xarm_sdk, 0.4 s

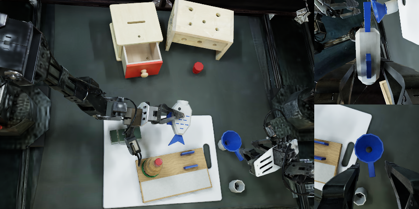R -132 -200 124, 47 26 -84, 37 -92 -8, 41. L -38 2 138, -11 -98 -13, 27 10 -96, 33. Camera -252 200 863, 32 -18 -93, -6 -98 17
right.set_servo_cartesian([-131.6, -200.2, 124.4, -174.6, -32.4, 19.1])
right.set_gripper_position(567)
left.set_servo_cartesian([-38.4, 2.2, 137.7, -97.9, 14.8, 171.5])
left.set_gripper_position(450)

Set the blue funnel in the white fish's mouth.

right.set_servo_cartesian([-160.2, -210.1, 112.2, -176.7, -31.9, 23.4])
right.set_gripper_position(550)
left.set_servo_cartesian([-38.3, 2.4, 137.7, -97.8, 14.8, 171.5])
left.set_gripper_position(282)
